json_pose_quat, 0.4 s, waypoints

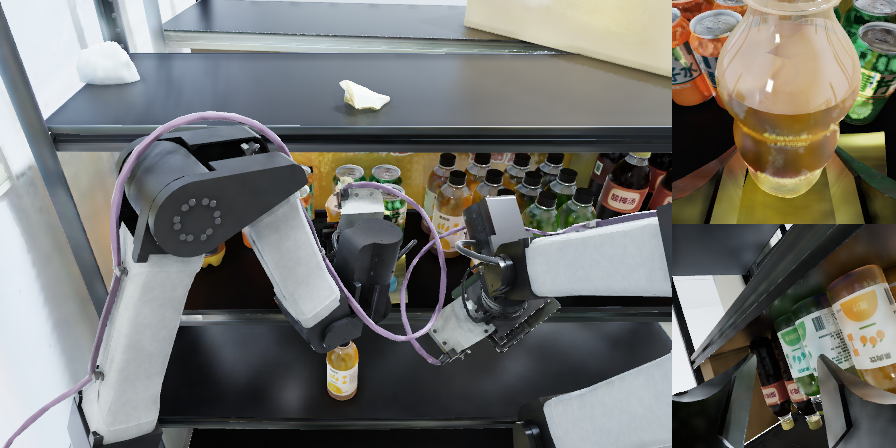R 277 -278 362, 56 -29 -77, 76 56 34, 50. L 361 -18 383, 99 13 -8, 13 -99 -2, 61. Camera -243 1 862, 81 -1 -59, -1 -100 0
{"right": {"position": [0.277, -0.278, 0.362], "rotation": [0.335, 0.471, 0.816, 0.015], "gripper": 0.050}, "left": {"position": [0.361, -0.018, 0.383], "rotation": [0.049, -0.733, -0.042, -0.677], "gripper": 0.061}}

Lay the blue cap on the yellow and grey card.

{"right": {"rotation": [0.336, 0.472, 0.815, 0.015]}, "left": {"position": [0.361, -0.017, 0.359], "rotation": [0.052, -0.734, -0.042, -0.676], "gripper": 0.021}}
